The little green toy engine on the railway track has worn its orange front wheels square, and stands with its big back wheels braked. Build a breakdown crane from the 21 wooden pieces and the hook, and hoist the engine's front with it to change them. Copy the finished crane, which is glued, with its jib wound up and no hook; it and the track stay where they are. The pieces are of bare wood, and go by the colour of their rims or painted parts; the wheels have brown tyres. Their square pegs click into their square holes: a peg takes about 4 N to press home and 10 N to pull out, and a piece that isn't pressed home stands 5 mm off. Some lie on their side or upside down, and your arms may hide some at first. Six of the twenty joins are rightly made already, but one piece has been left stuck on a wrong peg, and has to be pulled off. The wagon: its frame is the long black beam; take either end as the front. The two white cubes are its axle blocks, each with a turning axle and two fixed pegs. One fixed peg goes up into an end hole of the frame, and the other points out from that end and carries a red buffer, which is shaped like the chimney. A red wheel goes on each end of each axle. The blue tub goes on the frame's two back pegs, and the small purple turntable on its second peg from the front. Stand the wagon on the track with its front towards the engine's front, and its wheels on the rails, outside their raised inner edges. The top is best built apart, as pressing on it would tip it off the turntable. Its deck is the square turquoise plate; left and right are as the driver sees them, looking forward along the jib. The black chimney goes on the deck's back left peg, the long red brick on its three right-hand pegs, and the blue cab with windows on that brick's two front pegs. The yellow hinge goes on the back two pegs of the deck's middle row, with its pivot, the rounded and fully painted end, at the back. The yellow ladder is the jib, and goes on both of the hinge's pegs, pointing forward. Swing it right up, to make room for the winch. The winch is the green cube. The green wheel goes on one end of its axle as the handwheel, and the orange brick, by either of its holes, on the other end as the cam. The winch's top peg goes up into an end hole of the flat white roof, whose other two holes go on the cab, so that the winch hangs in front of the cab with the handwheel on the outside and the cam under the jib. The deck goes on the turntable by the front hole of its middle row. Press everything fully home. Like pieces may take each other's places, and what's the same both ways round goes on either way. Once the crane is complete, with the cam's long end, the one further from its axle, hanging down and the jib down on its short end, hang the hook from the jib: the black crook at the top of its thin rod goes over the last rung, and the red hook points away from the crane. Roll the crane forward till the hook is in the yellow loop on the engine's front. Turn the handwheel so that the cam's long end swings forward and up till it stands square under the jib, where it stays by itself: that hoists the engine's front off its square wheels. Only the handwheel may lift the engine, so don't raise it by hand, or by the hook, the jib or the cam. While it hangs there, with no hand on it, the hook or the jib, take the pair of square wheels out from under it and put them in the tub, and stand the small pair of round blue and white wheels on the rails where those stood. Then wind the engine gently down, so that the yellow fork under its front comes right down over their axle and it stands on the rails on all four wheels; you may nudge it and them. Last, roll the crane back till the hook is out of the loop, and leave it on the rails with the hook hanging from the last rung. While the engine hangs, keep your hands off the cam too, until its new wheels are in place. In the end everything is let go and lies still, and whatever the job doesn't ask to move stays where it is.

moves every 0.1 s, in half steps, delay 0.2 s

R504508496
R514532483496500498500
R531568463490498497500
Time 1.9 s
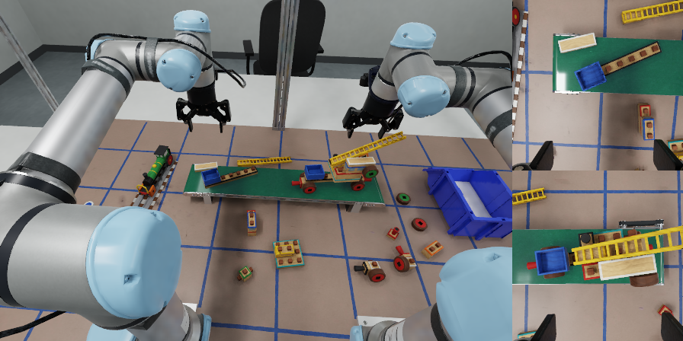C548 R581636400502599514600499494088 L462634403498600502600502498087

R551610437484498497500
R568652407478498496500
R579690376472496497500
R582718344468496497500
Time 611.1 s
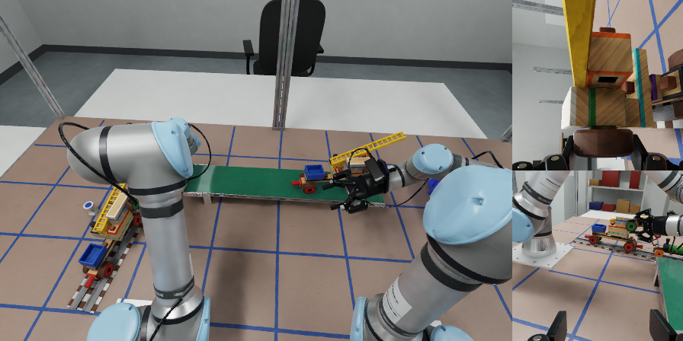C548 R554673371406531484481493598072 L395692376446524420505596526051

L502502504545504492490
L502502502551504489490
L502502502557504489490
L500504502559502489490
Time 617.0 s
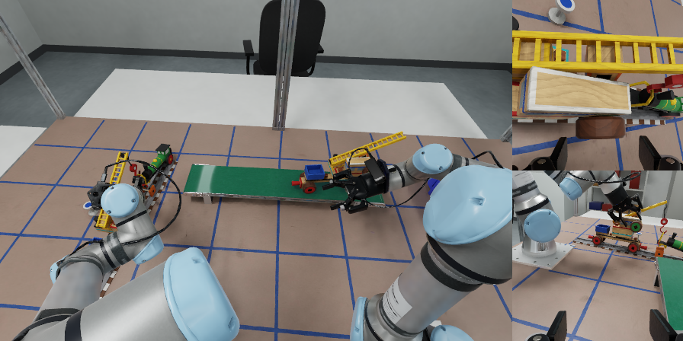C548 R554673371406531484481493598072 L399687380472576558517445581066

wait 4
L503490506499504506500
L514468517494512521500
L529434534490522541500
L551396550489532559500
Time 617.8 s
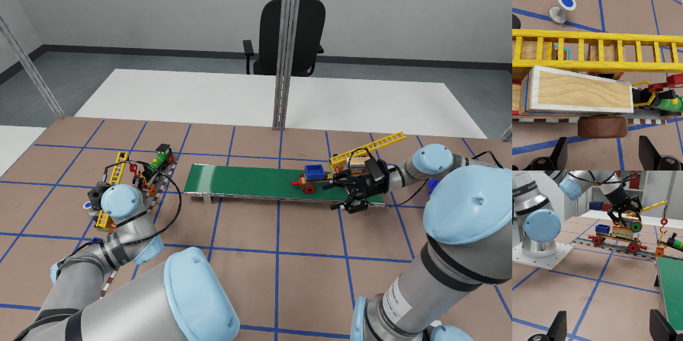C548 R554673371406531484481493598072 L400687380472577558517445582066

L572366560490536571500
L582354559495536573500
L577370549497530560500
L557404533500520542500
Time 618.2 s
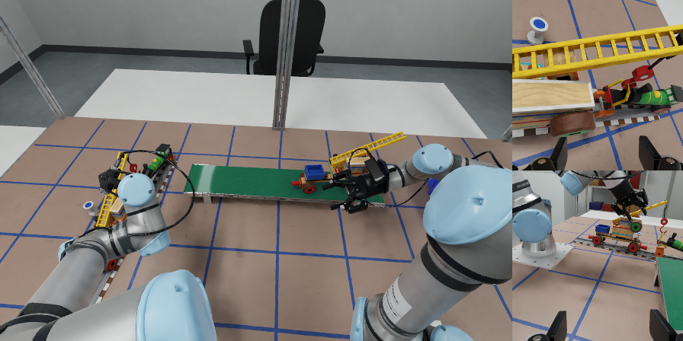C548 R554673371406531484481493598072 L404678385462572558537455581066

L538440521502512526500
L521466510501506514500
L511482505501502508500
L504490504
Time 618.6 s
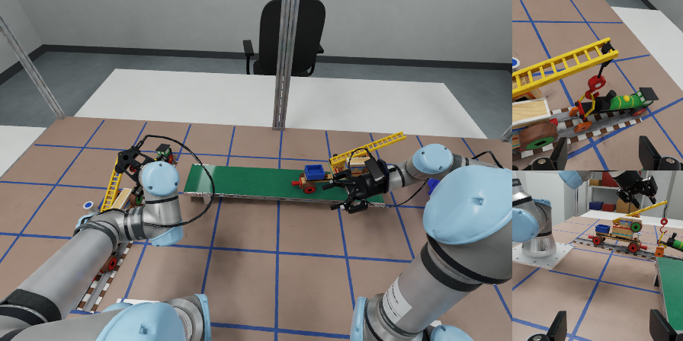C548 R554673371406531484481493598072 L412665390454564562554465577066

L502494502
L502496502
hold
hold
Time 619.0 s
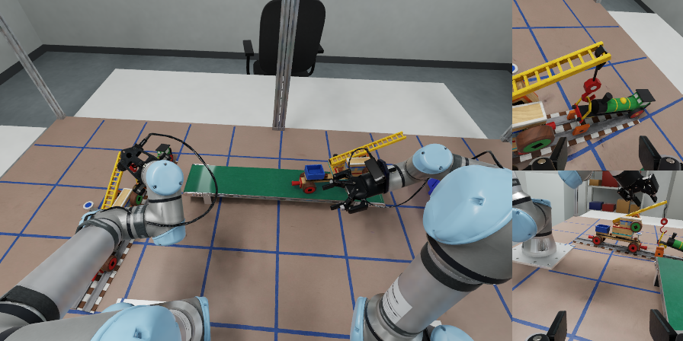C548 R554673371406531484481493598072 L413664390453563562555466576066

hold
L497508506498498496500
L486530525491492495500
L474562551481482490500
L461602578469472487500
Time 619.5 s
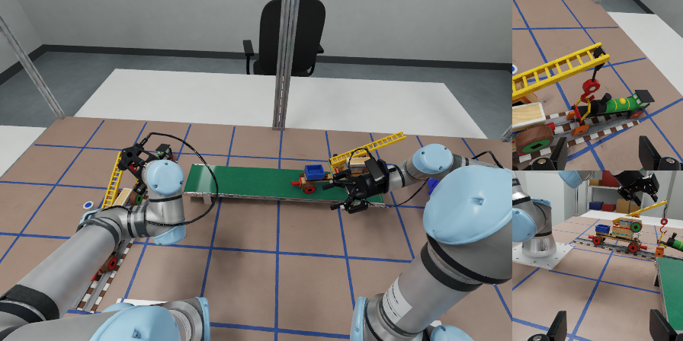C548 R554673371406531484481493598072 L413664390453563562555466576066

L449642597459462486500
L441676608451456488500
L441700606447454491500
L446708593449456495500
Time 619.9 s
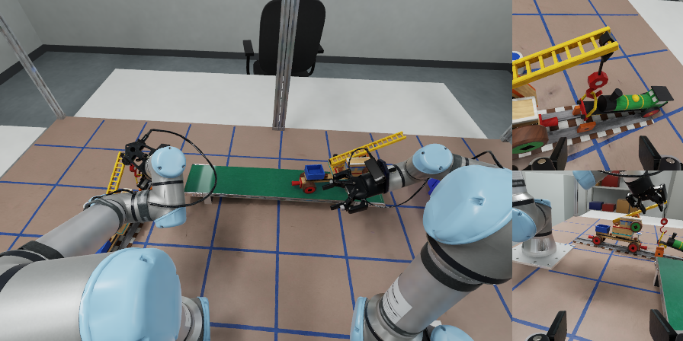C548 R554673371406531484481493598072 L409674399451572549545472585066

L453694575456460498500
L465656553466470499500
L477606532476480500500
L488564517486488501500
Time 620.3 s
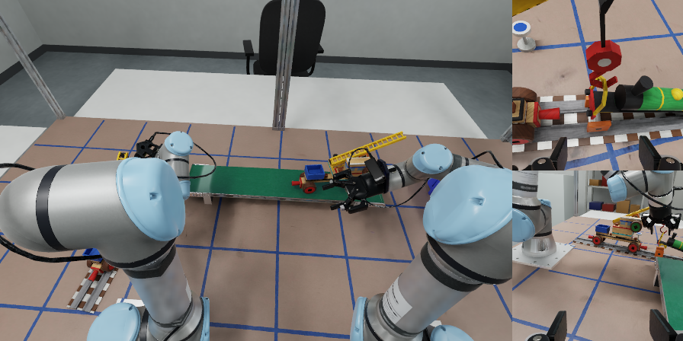C548 R554673371406531484481493598072 L402697410446581524528490596066

L493534509492494501500
L496516504
L498508500
L500504500
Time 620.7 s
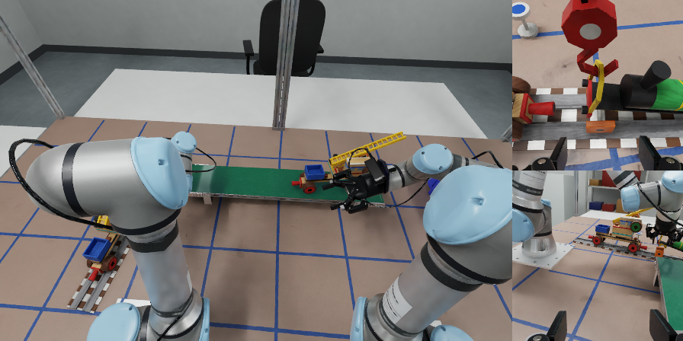C548 R554673371406531484481493598072 L400707414445582514521497598066

hold
hold
hold
hold
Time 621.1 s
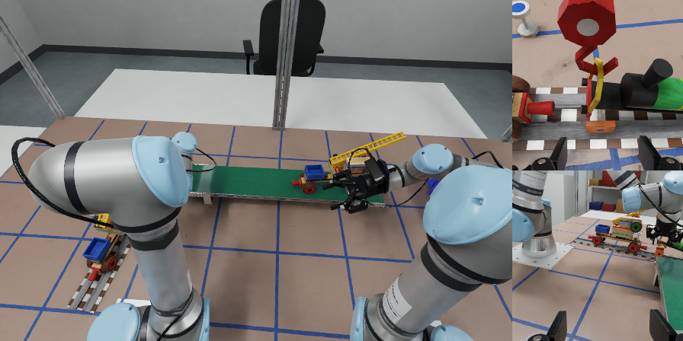C548 R554673371406531484481493598072 L400708414445582513521498598066

hold
L494508501498498498490
L488514503498498498490
L484522503496496496490
L482520504496496496490
L482522504
L484522503
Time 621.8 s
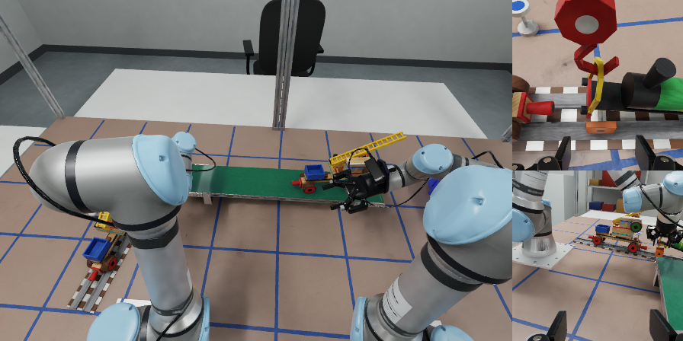C548 R554673371406531484481493598072 L399709414445583512520499598058

L484522503
L486520503
L486518503
L488516503
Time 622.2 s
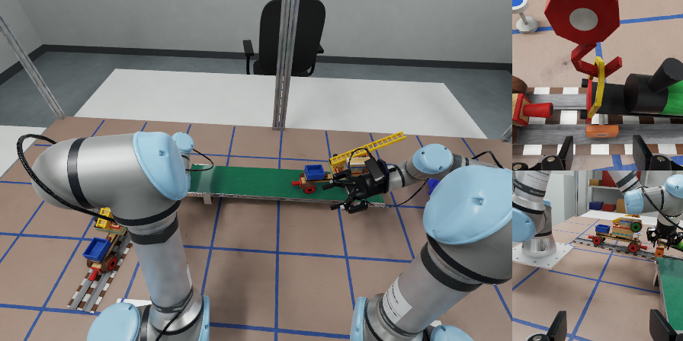C548 R554673371406531484481493598072 L398712414446583511519500598056

L488516501
L490516501
L490514501
L490514499
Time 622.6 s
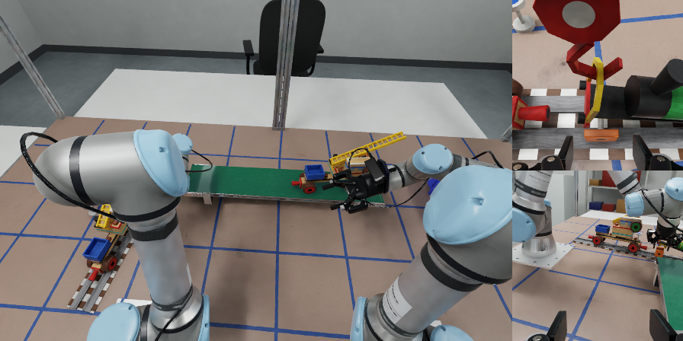C548 R554673371406531484481493598072 L396714415446583511519500598056

L492512499
L492512499
L494512499
L494510499
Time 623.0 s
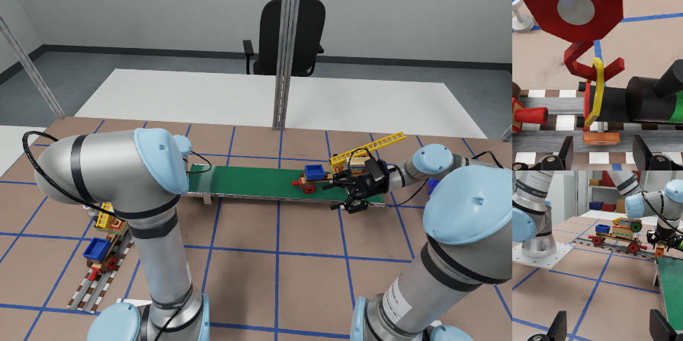C548 R554673371406531484481493598072 L395715415446583511519500598056

L494510499
L496508498
L496508498
L496508498
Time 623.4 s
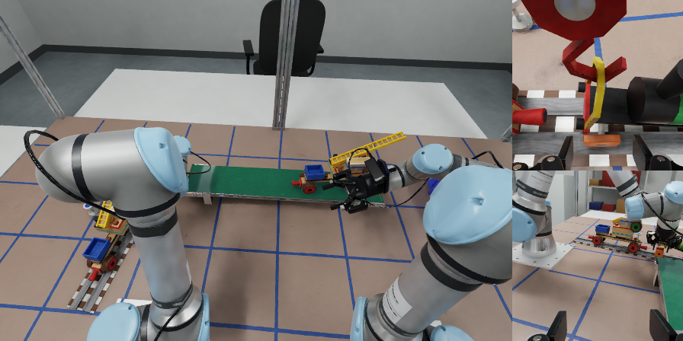C548 R554673371406531484481493598072 L395716415446583511519500598056

L494508499
L494508501
L494510501
L496508500
